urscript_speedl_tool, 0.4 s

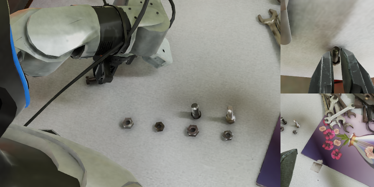R 136 508 190, -4 58 81, 100 2 3, 82. L -189 689 442, -51 86 -8, 14 -1 -99, 7. Camera 701, -15 85 50, 98 17 0

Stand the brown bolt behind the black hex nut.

speedl(in_tool([0.000, 0.000, 0.000, 0.00, 0.00, 0.00]), a=5) # right
rq_move(0) # right
speedl(in_tool([-0.022, 0.015, -0.063, -0.12, 0.23, 0.18]), a=5) # left
rq_move(255) # left
